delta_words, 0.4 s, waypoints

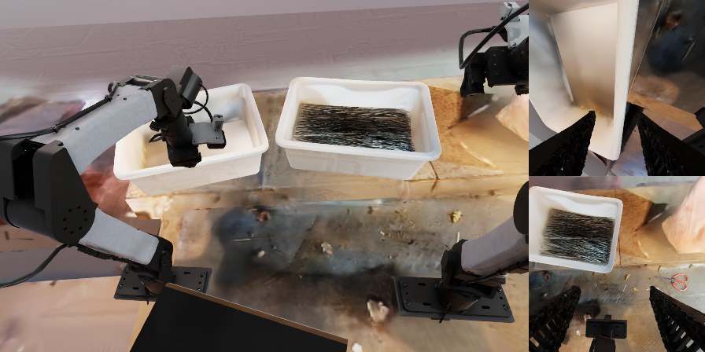R 388 377 499, 3 87 49, 100 0 -6, 94. L -235 542 546, -9 94 33, 20 34 -92, 58. Camera 704, -7 76 65, 100 9 0

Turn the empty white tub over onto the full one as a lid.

L left 2 down 40 away 7 tipnear 4 cw 1 close 1
